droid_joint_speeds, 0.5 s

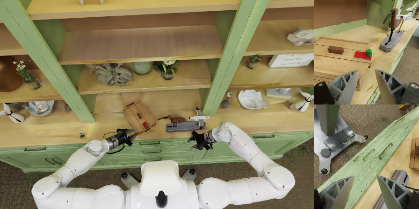R joints -5 -2 -13 -111 1 -33 49, 352 -224 86, 12 54 -83, 60 63 49, 44. L joints 10 -8 23 -109 -69 -4 -20, 447 146 106, 53 -72 -45, -79 -61 6, 28. Camera -85 4 1265, 54 -2 -84, -7 -100 -2

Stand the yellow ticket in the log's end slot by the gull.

[0.08, 0.04, 0.08, 0.12, -0.12, -0.24, 0.26, 0.48, -0.05, 0.31, -0.02, -0.22, -0.07, 0.26, 0.18, 0.66]
